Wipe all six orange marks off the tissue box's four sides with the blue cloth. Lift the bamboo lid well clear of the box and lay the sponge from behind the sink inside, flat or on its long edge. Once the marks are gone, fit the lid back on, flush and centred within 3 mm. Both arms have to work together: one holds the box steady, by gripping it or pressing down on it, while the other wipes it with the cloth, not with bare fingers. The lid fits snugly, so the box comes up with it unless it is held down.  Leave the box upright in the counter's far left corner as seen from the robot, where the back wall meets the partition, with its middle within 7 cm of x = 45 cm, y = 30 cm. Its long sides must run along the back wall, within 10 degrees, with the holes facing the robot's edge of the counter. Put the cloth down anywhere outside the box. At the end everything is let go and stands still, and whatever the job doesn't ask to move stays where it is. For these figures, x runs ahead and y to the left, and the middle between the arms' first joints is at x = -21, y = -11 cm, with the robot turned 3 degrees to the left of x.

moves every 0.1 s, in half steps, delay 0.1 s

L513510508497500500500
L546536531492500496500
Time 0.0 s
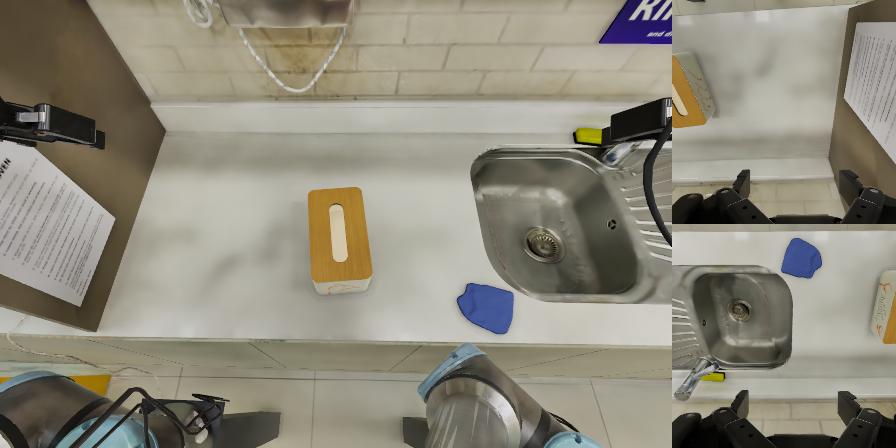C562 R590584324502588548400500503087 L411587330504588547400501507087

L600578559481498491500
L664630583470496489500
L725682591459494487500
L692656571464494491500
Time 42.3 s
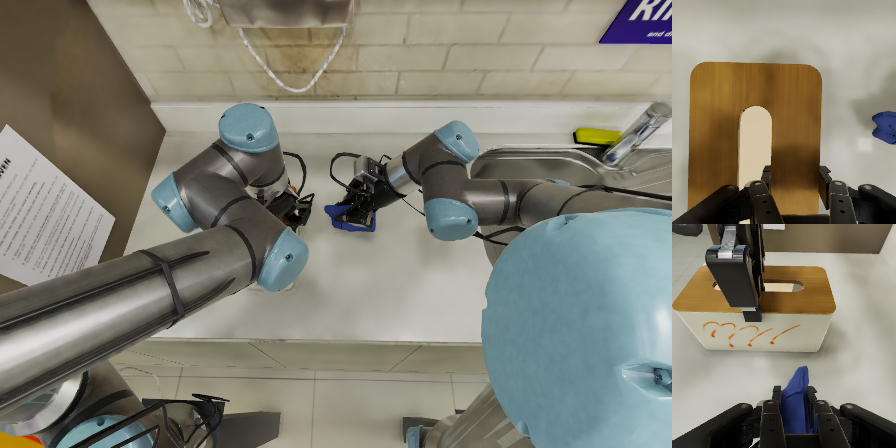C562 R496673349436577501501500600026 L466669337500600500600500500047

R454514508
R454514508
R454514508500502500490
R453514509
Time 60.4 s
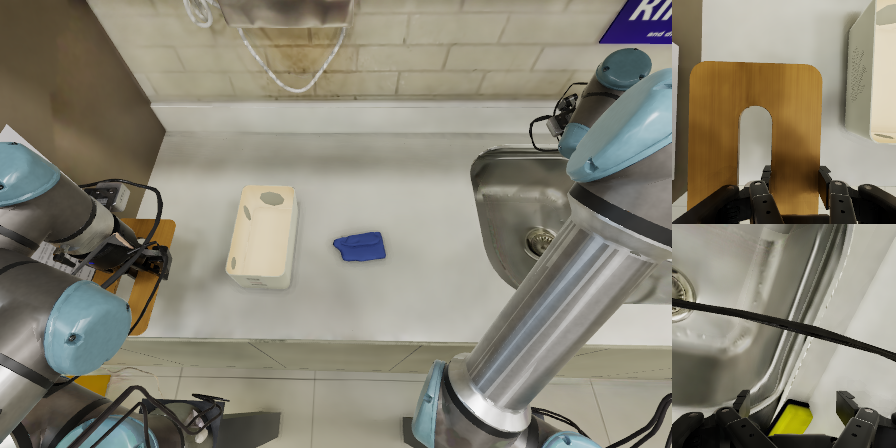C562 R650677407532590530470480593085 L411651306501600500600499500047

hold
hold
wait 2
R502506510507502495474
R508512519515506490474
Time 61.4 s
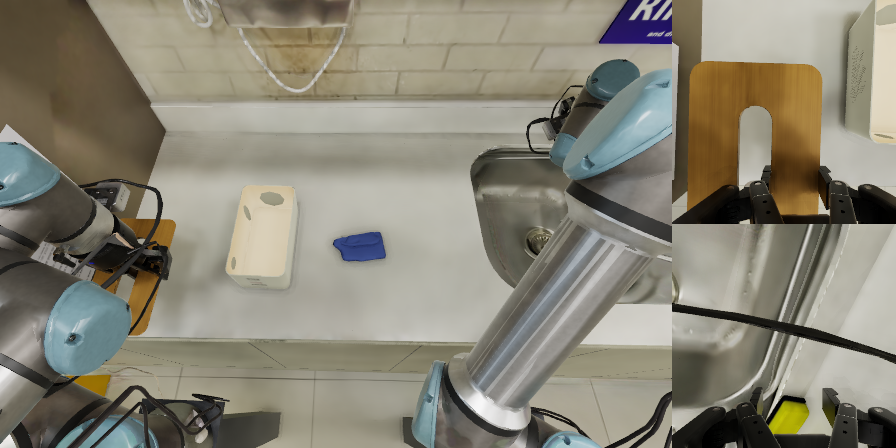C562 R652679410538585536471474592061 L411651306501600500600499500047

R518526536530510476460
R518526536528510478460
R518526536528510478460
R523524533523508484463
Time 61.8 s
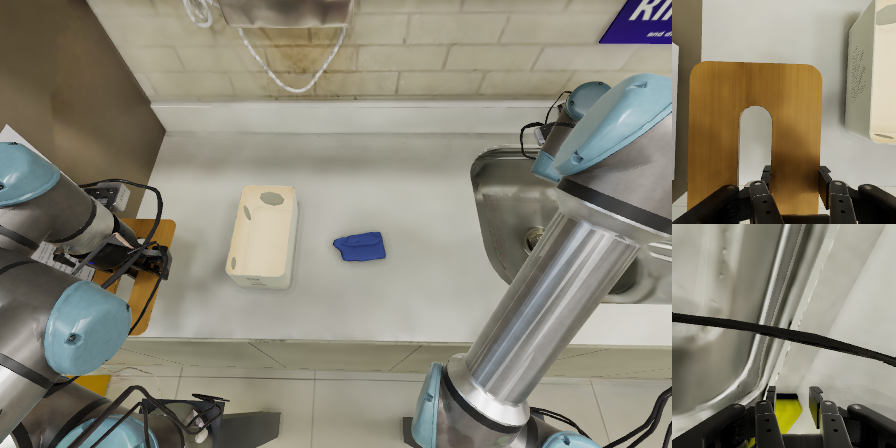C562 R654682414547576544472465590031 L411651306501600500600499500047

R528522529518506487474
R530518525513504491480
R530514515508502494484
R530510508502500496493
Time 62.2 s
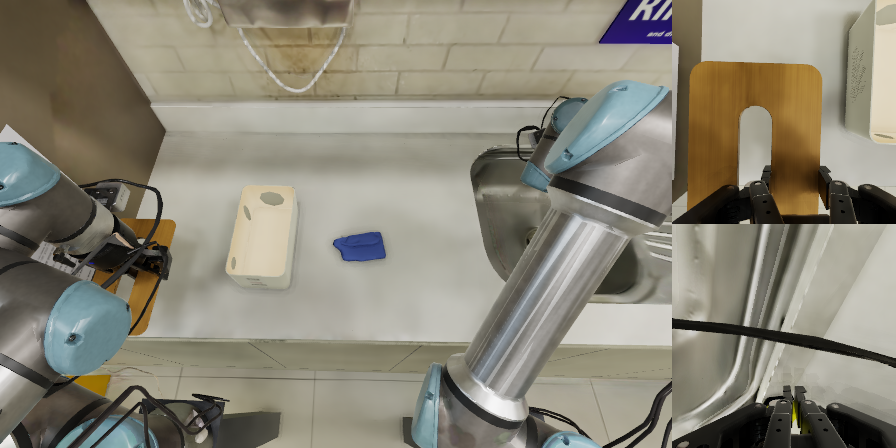C562 R657685418553570549472460587003 L411651306501600500600499500047

R529506496498500497500
R526504489495500496500
R525502483492500496500
R523502477489500495500
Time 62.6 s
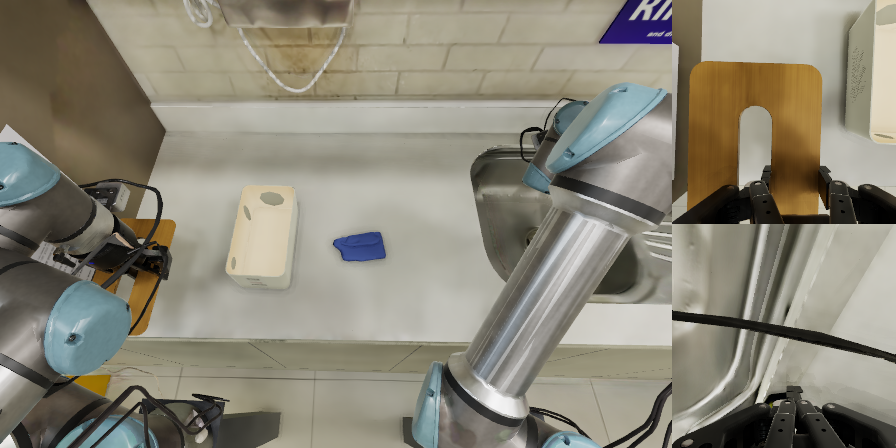C562 R660686418554569549472460587000 L411651306501600500600499500047

R523500474488500494500
R522498472488502494500
R522496472488502494500
R523496474488502494500
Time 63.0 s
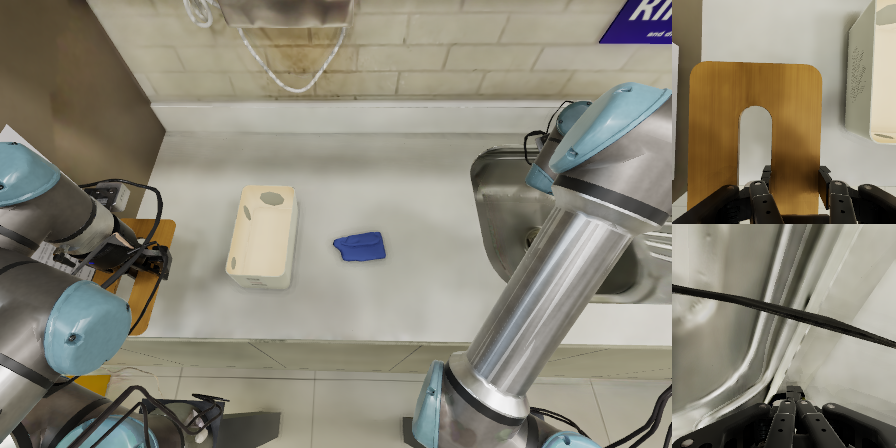C562 R663687415555570546471465589000 L411651306501600500600499500047

R518496480491500494500
R516496481492500496500
R515496482492500496500
R515496482492500496500
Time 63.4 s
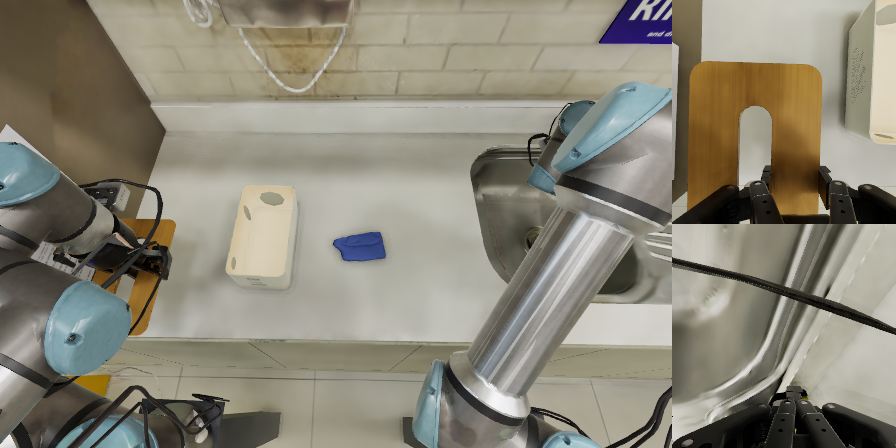C562 R665687413557570542471469591000 L411651306501600500600499500047

R507494483493500497500
R501494484493500497500
R498494487
R493494490496500498514
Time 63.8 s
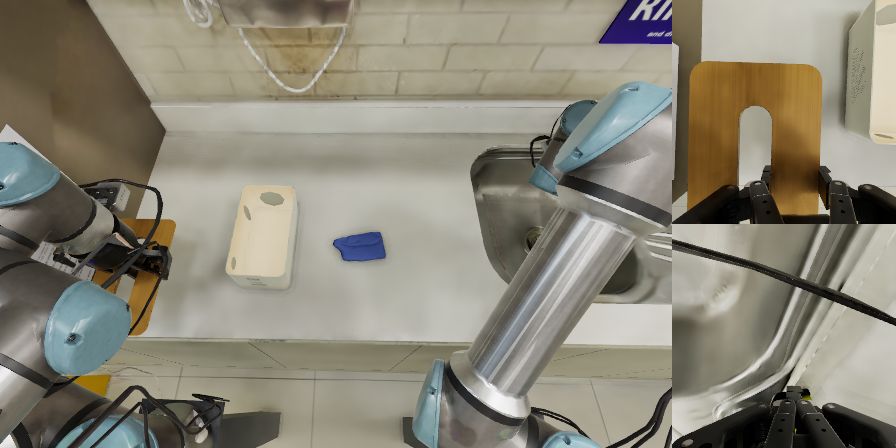C562 R667687411558571540470472591000 L411651306501600500600499500047

R490494492
R488494496
R486494498
R487494499499498498496
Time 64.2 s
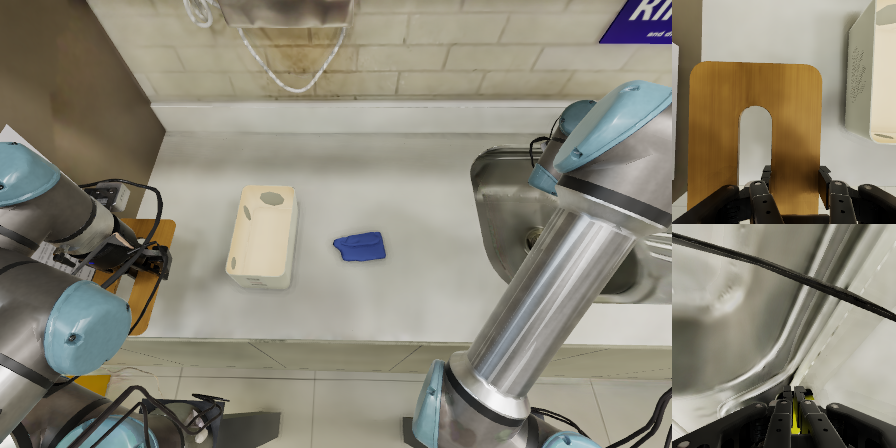C562 R666687410558571539470474592010 L411651306501600500600499500047

R487492499498498497489
R488492501498498497489
R490492500499498498489
R494494502494494492514
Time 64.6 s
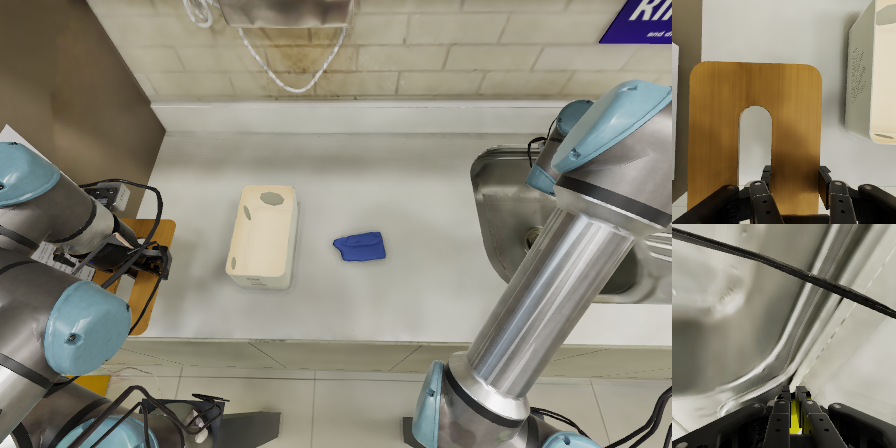C562 R664687409559571539469475592006 L411651306501600500600499500047

R497496502491490484521
R498498504489488481520
R499500506485486479540
R500502507484484477533
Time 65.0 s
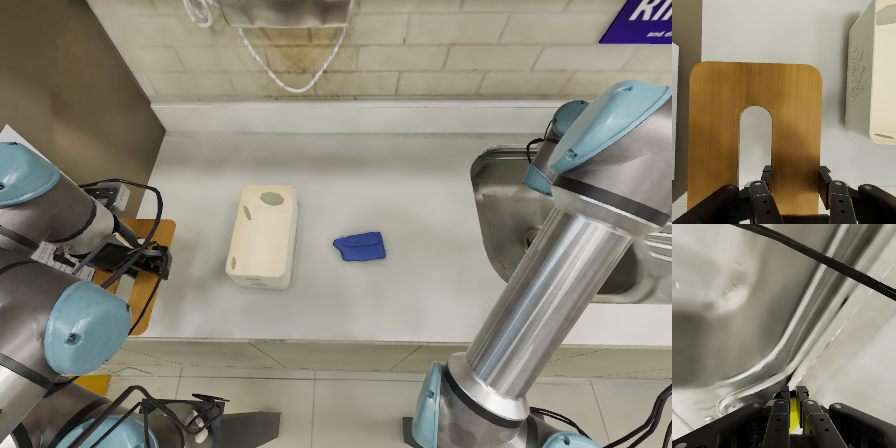C562 R664686410561569539465479591017 L411651306501600500600499500047

R501502509484484477520
R501502509483484475540
R501502509483482475535
R500502507482482474522
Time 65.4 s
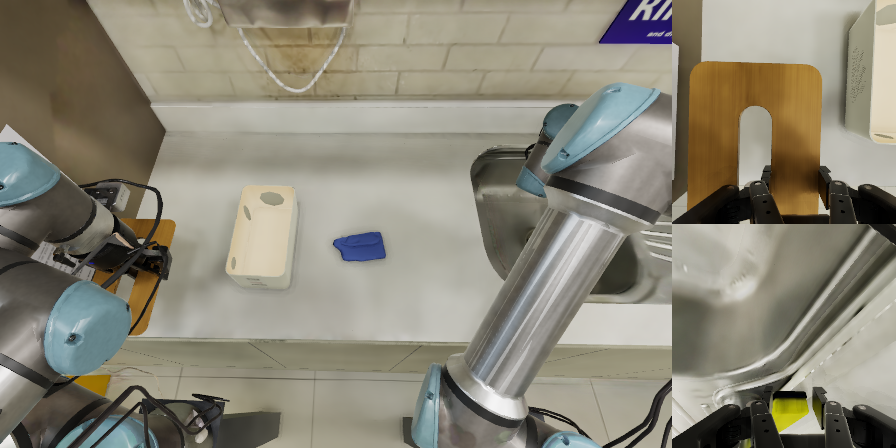C562 R664686410565566539458489590043 L411651306501600500600499500047

R500500507485486479523
R499500506490490485515
R498500504494494492500
R500500503497496495500
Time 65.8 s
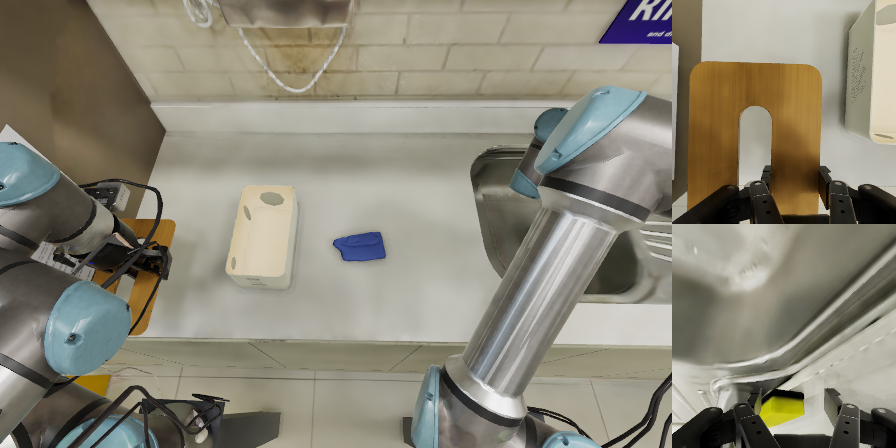C562 R664687411568562539452499588065 L411651306501600500600499500047

hold
hold
hold
hold
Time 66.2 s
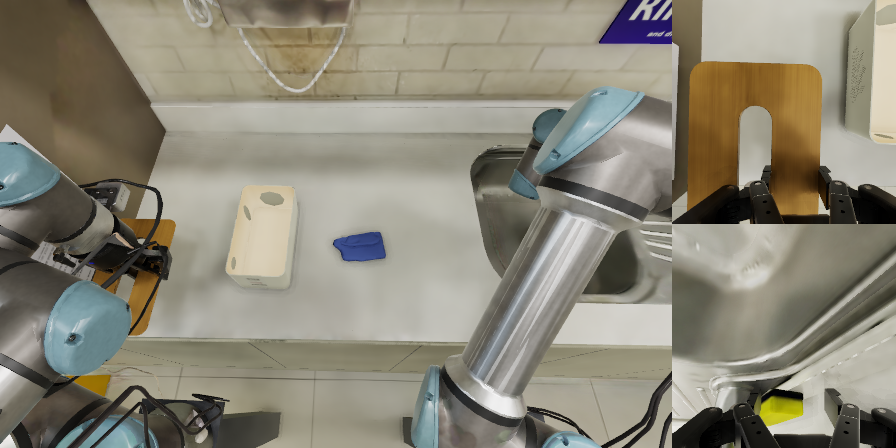C562 R664687411569562539451500587066 L411651306501600500600499500047

hold
R508500501502502499494
R520500503503504498494
R527500503504504495494
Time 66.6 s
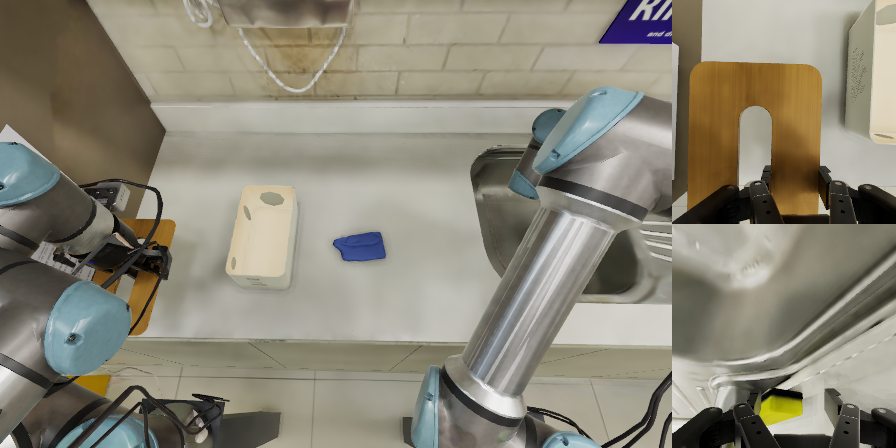C562 R664687411569561539450501587066 L411651306501600500600499500047

R532500504504504495490
R534500503504504495500
R531502503504504495500
R530502504502504496500
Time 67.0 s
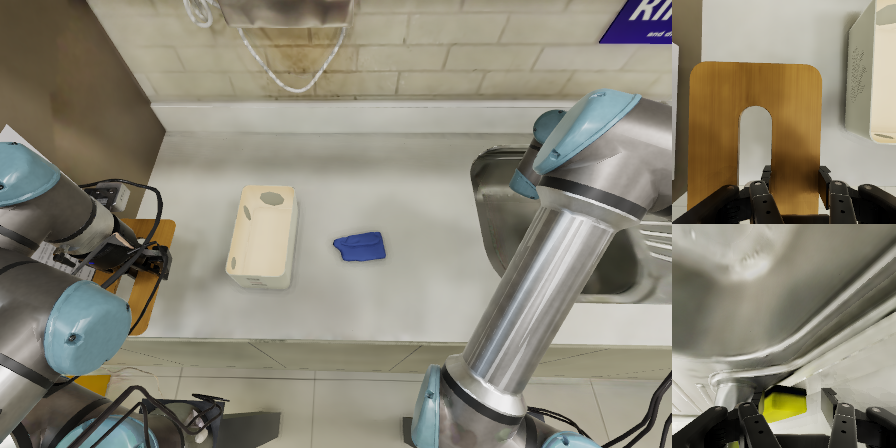C562 R668687412571559539452500588059 L411651306501600500600499500047

R527502503
R524500503
R522500499
R520500498
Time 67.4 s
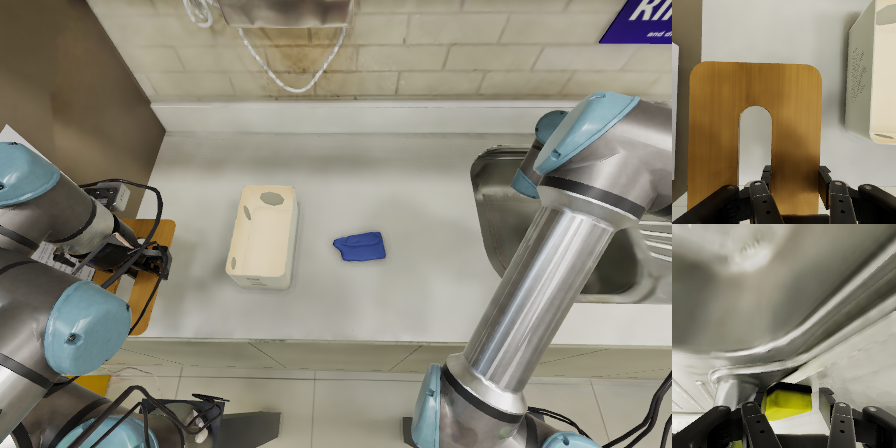C562 R671687413572558538453500588056 L411651306501600500600499500047

R518502497
R516502498
R515502497
R513502498
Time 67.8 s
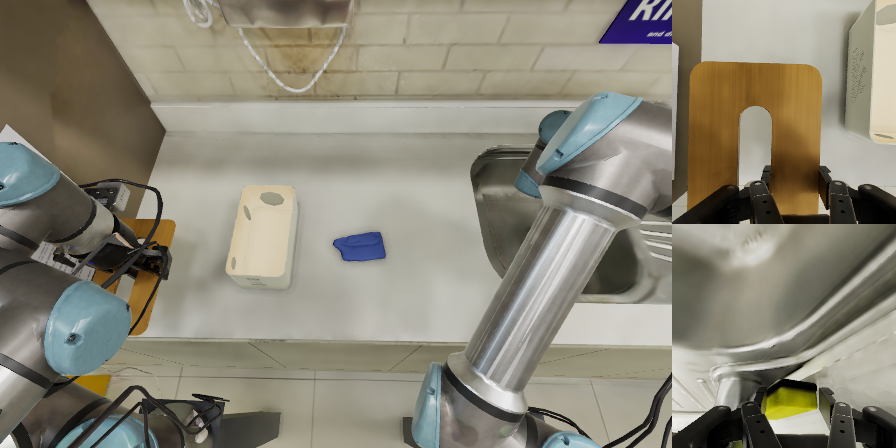C562 R673687413572558538453500588056 L411651306501600500600499500047

R511502495502502499500
R507502493502504499500
R504500492
R503500490500506500500
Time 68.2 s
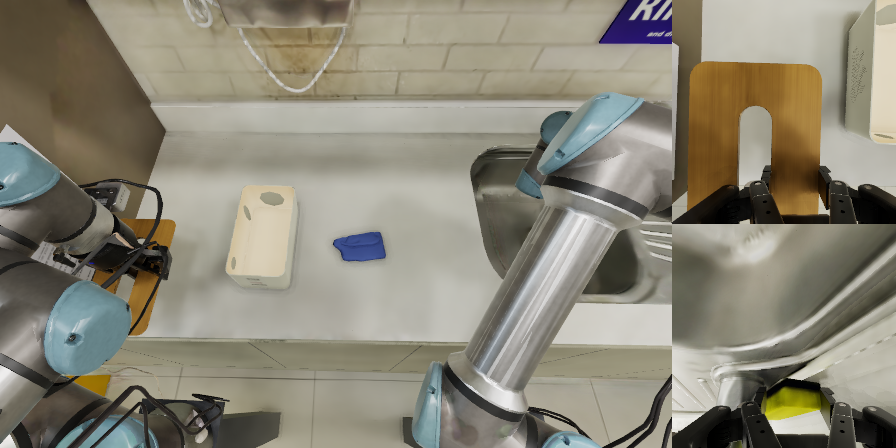C562 R674687412572557538453500588056 L411651306501600500600499500047

R500500490500506500500
R500502490500506500500
R498502490500506500500
R499500488500506500500
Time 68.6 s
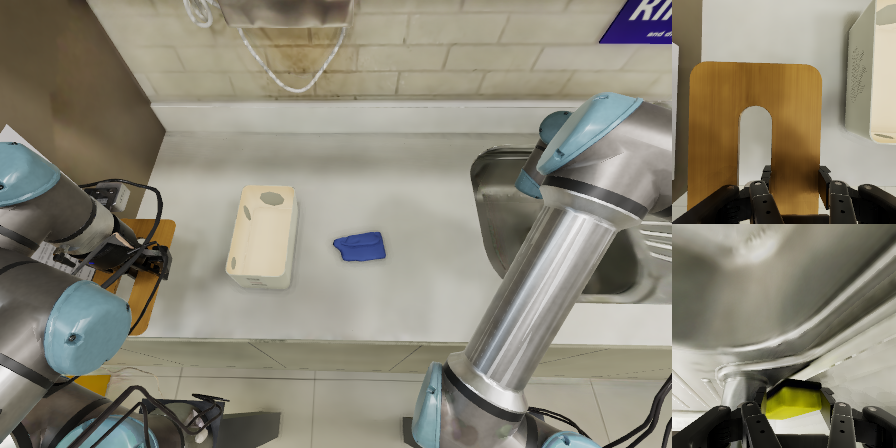C562 R674687411574557536455500590056 L411651306501600500600499500047

R499500488500506500500
R499500488498506501500
R498500490500506500500
R499498491
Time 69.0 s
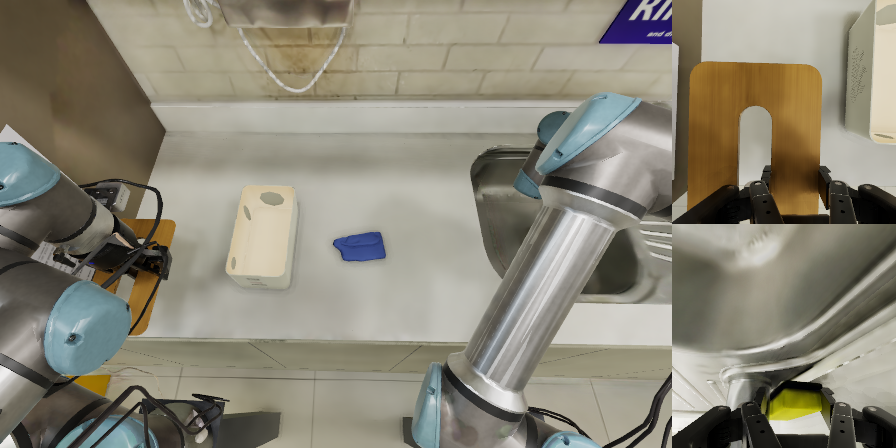C562 R674687410574557535458500591056 L411651306501600500600499500047

R499498496
R499498496
hold
hold
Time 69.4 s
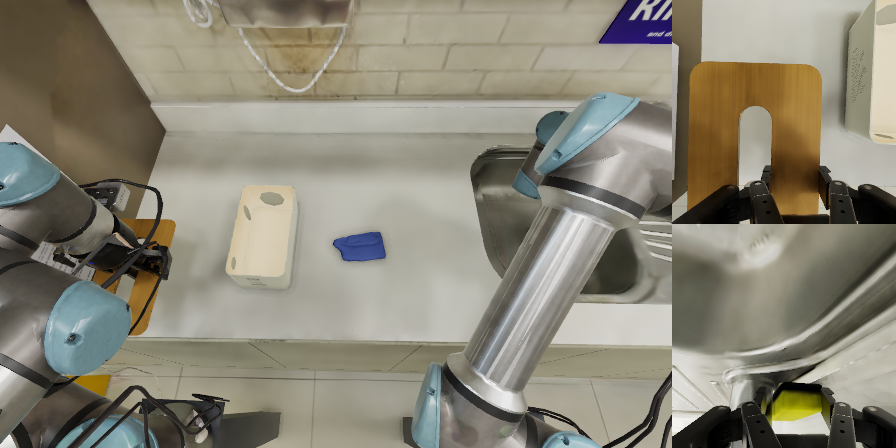C562 R674687409575557533459500591056 L411651306501600500600499500047

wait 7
R502500506498506501500
R501500512498512501500
R501498512500512500494
R500498510500510500494
R499502506500506500484
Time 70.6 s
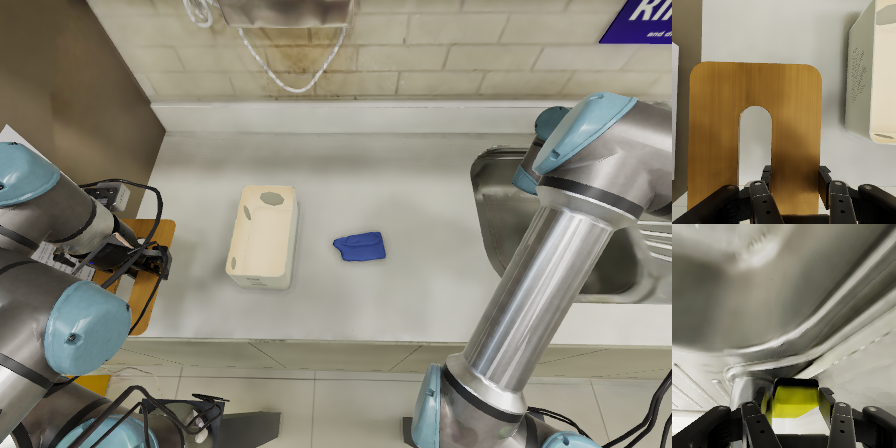C562 R674686410576557531462500593056 L411651306501600500600499500047

R500502503500504500484
R501502502500502500460
R501504502500500500460
R501504502498500501460
